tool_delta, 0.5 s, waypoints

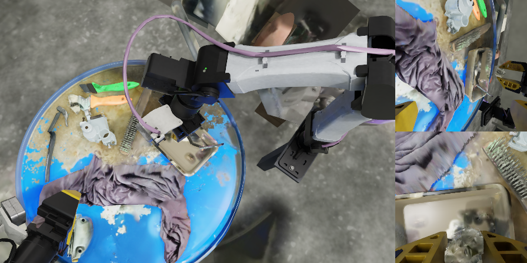R -39 638 166, -34 90 -25, -65 -3 76, 28. L -225 583 -13, 30 62 73, 35 -78 52, 82. Camera 742, 4 97 24, 100 -4 0

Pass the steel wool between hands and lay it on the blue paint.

R594495482496578510493 L457562534434495490501
